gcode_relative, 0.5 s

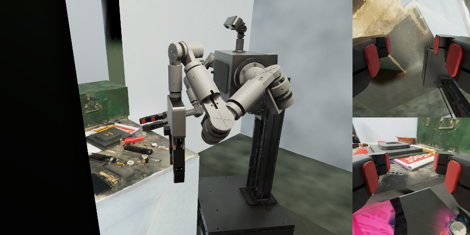R 540 -345 38, 97 19 -15, 20 -98 3, 106. L 377 431 149, -1 -1 -100, -2 -100 1, 106. Camera 459 1214 656, -10 -93 -34, -99 10 0

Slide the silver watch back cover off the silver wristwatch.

T1 G91 G1 X1.4 Y-3.3 Z0.9 A0.2 B0.0 C0.1 S106.0
